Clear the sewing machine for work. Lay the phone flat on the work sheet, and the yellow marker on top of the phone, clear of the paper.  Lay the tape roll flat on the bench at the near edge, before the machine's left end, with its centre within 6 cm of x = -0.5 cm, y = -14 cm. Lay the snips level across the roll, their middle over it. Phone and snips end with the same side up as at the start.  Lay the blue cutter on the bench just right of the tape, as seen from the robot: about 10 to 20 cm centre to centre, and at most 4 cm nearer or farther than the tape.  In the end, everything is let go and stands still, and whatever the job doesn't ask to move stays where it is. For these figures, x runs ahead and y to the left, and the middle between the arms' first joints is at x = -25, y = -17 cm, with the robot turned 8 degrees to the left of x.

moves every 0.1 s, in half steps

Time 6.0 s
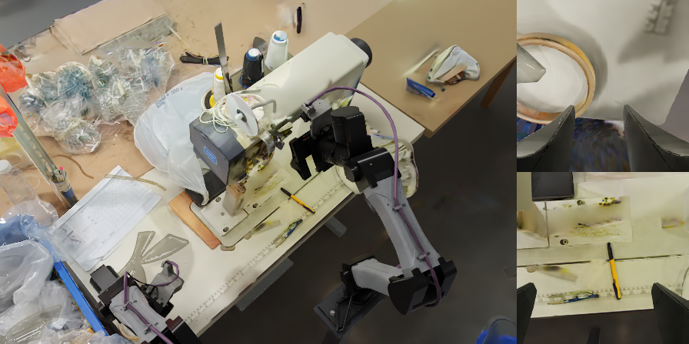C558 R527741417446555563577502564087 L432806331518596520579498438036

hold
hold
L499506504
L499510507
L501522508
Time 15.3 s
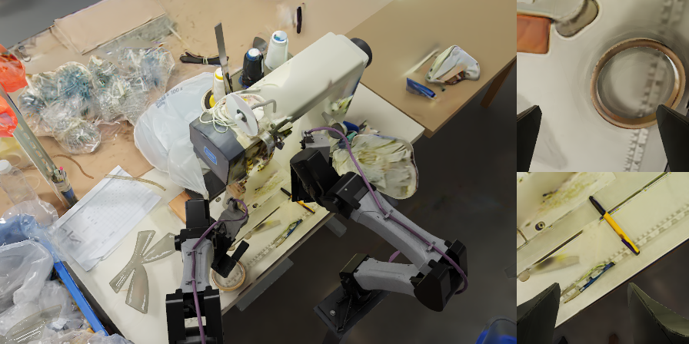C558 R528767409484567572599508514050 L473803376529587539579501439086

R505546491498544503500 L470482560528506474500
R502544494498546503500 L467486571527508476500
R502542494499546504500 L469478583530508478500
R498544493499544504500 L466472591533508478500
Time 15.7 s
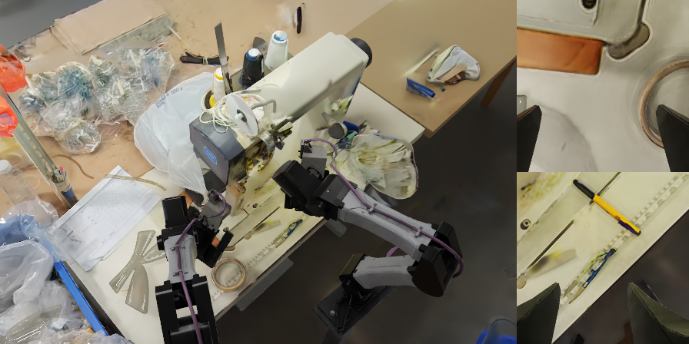C558 R527775406498571570600508494050 L465804386537579549579500439086

R498544493501544506500 L468470592532508479500
R495544493501544506500 L469470590531508481500
R495544493501544506500 L470470592531510481500
R498528499503532505500 L484472564524508486500
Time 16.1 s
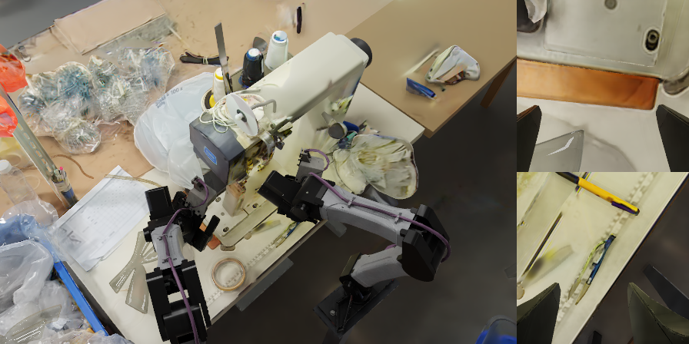C558 R526783404511574566597507475050 L459804399543569558579502439086

R497526500503532505500 L486472566524510486500
R497530498502532504500 L487468577524510486500
R491540495499536504500 L479466593528510484500
R488538498499536507500 L488466592525512484500
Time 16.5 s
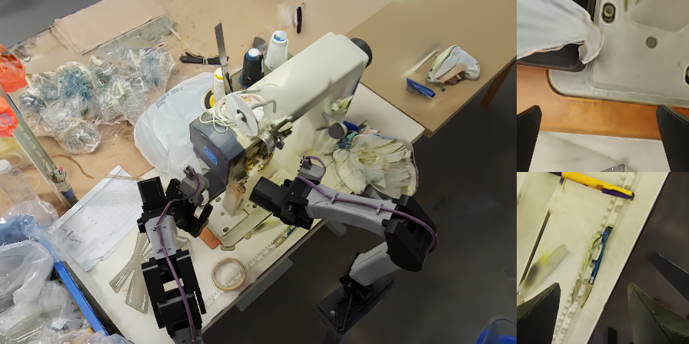C558 R525790403521577561591507460050 L456803412548561563577504437086

R487536500499538507500 L500464592524514483500
R484534500497536507500 L509462592522514485500
R479532501495536509500 L525460584518516484500
R475522506497532513500 L537460573514516486500
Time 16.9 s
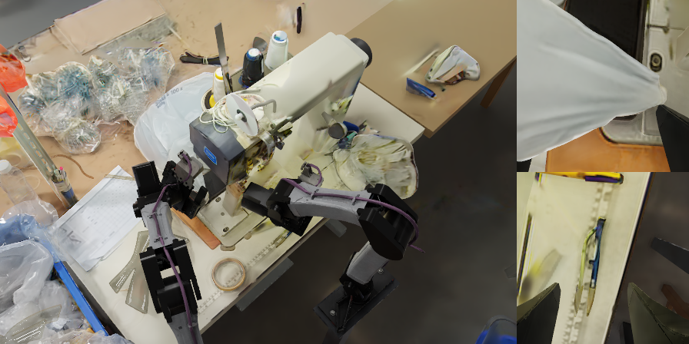C558 R524797402531579553583505444050 L455800426554553566575507434086

R475516508497528513500 L544462561510518488500
R481510508498524512500 L544466551509516489500
R483506509500520510500 L536472539510514490500
R488500508502514507500 L523478523507510491500
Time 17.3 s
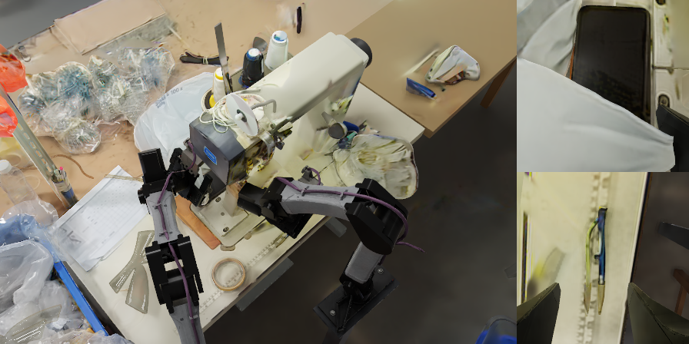C558 R522801402533582547576506436050 L459797434559549564571507430086

R490494510503508505500 L515484510503506493500
R493500509505504504500 L513494506503506493500
R493508509 L512502504502504494500
R497512507 L512508504502504494500
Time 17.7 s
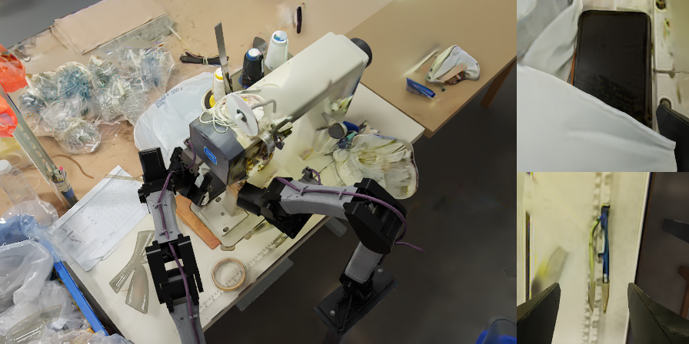C558 R521801402532582547575508435050 L459797434559548565571508430086

R502518504 L513514500501504493500
R507520501 L512522497501504493500
R509522502 L515528494498504493500
R509522502 L515528494496504492500
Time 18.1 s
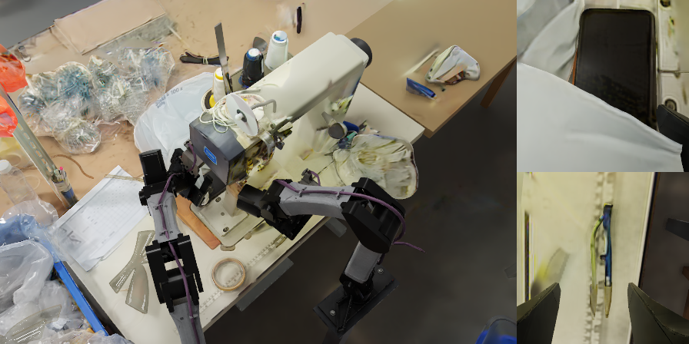C558 R521803402532582547575509434050 L459799435559547565571509430086

R509516502 L514520496498504493500
R507510501 L514516496498506493500
R506506502 L514510496498506493500
R505506504 L514508496498506493500
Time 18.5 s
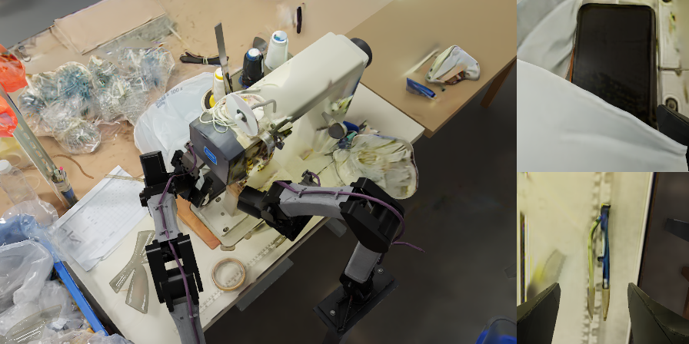C558 R521805402532582547575508434050 L460801435559548565571508430086

R505506504 L512504497499504494500
R505506504 L512502497499504494500
R506504502 L511502499499504494500
R505502504 L510504497
